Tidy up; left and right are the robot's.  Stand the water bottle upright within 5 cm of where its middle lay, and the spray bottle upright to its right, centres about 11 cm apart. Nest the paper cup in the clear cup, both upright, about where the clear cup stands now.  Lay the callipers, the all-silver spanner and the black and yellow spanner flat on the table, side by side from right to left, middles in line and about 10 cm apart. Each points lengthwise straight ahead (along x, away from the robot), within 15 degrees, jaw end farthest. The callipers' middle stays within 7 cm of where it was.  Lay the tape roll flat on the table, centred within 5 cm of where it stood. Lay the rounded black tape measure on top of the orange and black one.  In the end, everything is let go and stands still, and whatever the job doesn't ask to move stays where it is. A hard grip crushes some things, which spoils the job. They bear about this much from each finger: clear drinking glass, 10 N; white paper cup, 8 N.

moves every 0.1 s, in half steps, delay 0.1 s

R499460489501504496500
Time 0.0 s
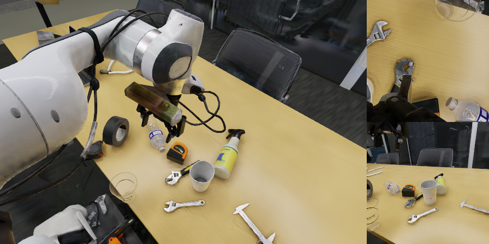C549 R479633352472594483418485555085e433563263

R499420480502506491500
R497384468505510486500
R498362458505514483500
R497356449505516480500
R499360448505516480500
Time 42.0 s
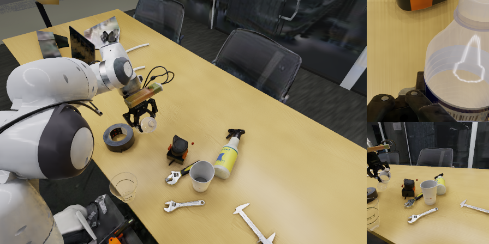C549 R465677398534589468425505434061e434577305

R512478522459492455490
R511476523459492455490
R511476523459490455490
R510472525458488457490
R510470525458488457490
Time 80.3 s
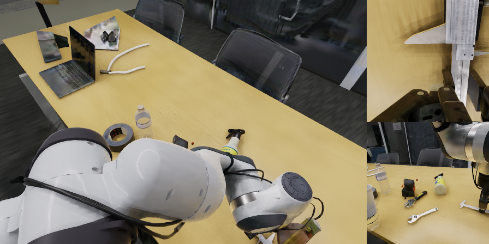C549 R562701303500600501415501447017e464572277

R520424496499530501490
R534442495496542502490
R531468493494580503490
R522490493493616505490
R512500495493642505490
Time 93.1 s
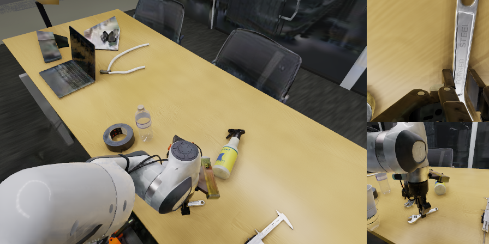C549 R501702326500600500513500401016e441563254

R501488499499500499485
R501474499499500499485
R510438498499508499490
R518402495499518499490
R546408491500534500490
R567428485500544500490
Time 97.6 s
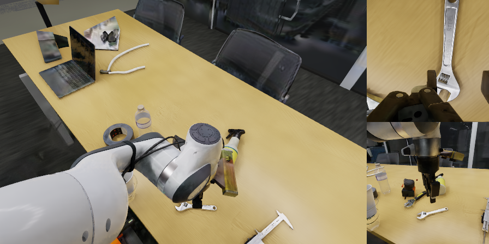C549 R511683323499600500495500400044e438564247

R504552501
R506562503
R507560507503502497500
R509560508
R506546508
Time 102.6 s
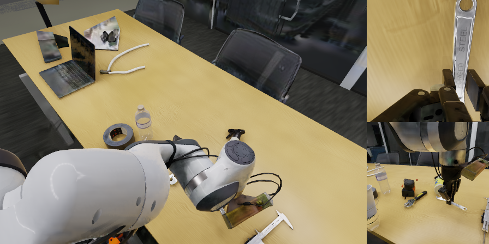C549 R532692320500600502404501473015e447564263

R503492506497610503490
R502494507499616501490
R502494507499624501490
R503494506497602500490
R527496503497580500490
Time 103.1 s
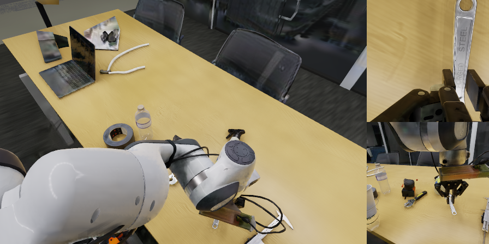C549 R532691320499600502411499545015e447564264

R551500497497564500490
R576504493496562499490
R592508491494560500490
R571508496494544500490
R566516498494536500490
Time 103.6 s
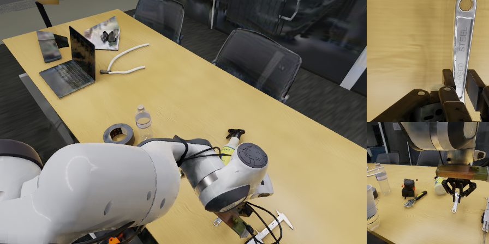C549 R543692317500600502432498573015e451565268

R558518501494532500490
R555520501496532502490
R541524502496524502490
R529528504494516500490
R517528505496510499490
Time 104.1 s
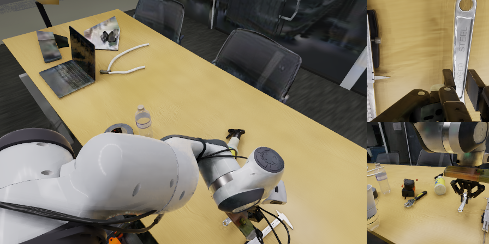C549 R550696316500600502443499582015e456568274

R512526508497508500490
R509522508497506500490
R506518508
R506518508
R506516508
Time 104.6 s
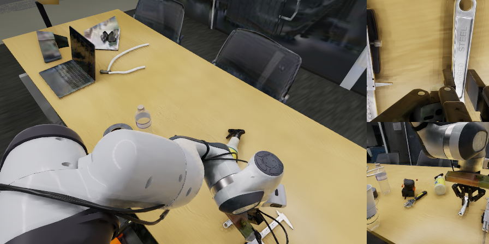C549 R551700316500600501444499583015e459569277

R505510510
R505506510
R505502510
R503500511
R502498510
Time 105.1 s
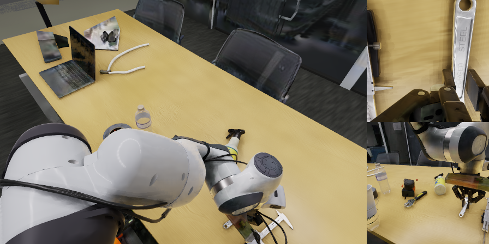C549 R551701316500600500445500583015e460570278

R502498510
R503500508
R502500504
hold
hold
hold
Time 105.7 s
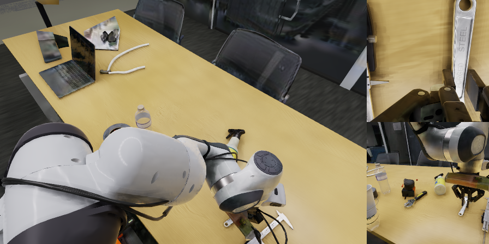C549 R552702317500600500445500584015e460570279

hold
hold
hold
hold
hold
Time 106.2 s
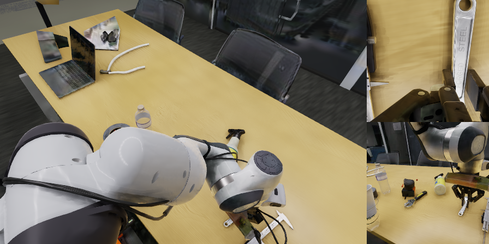C549 R552702317500600500446500584015e460570279

hold
hold
R499498499500500500540
R499498499500500500540
R499498499500500500540
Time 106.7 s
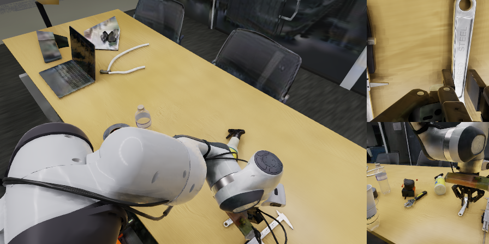C549 R552701317500600500446500584026e460570279

R499498499500500500536
R497458506500496500527
R499418513499494501518
R500400533499490501510
R500400551500488500500
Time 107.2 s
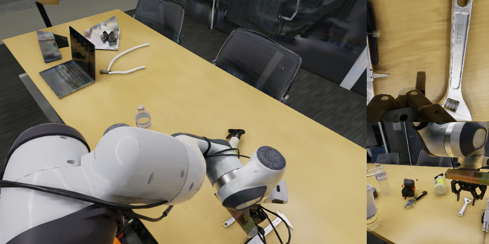C549 R553694319499600499444500583062e458569277

R498416562499486499500
R498434568497484500500
R500448572496482502500
R504458576496482502500
R507468582494480500500
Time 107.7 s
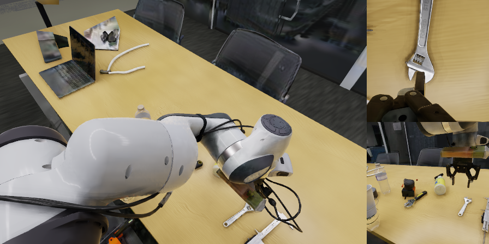C549 R552678331499600500437499577063e455568276

R513478587494480500500
R515490591493478502500
R518498594493476502500
R518506597494476503500
R518510600494474503500
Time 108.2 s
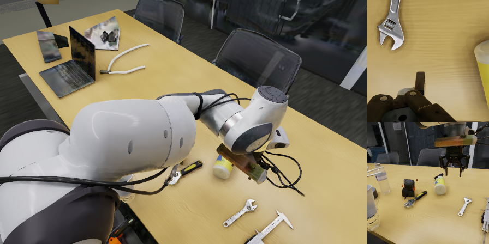C549 R552672346499600497429501570063e458571283

R517514604496474504500
R517516607496474504500
R516518608499476504500
R514520610500476506500
R513520611500476506500
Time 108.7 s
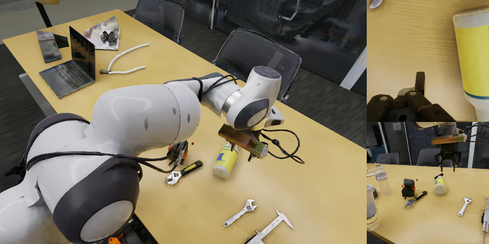C549 R554671362499600494421503561063e463577293

R512520613499476507500
R510522609502478507500
R509522600502480507500
R509524589502482507500
R506524565502486507500
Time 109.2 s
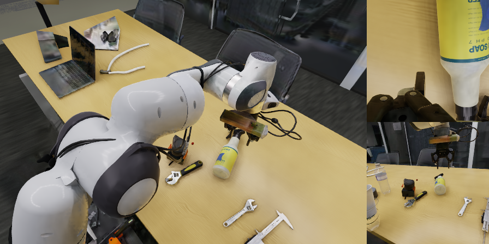C549 R555671377498600492416503554063e468584302

R504522558503486506500
R504522552503488506500
R501520550503488506500
R498522547503488506500
R497524545503488506500
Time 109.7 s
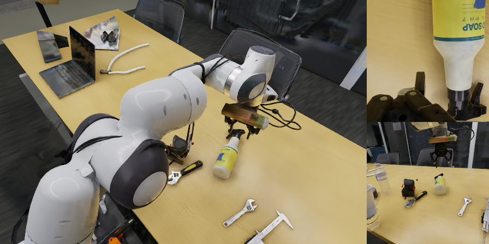C549 R556671383498600491414503551063e471590306

R497524543503488506500
R497524543503490506500
R498524541503490506500
R496524534505490507500
R496524529505492507500
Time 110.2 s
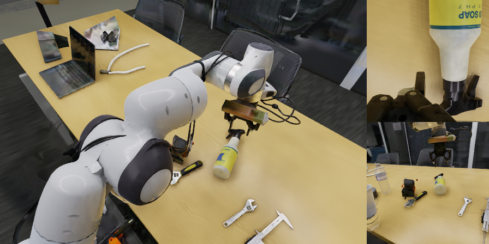C549 R557671387498600490413503550063e472593309

R494524524505492507500
R494524522505492507500
R493524520505492507500
R491524522505492507500
R495522517504494504500
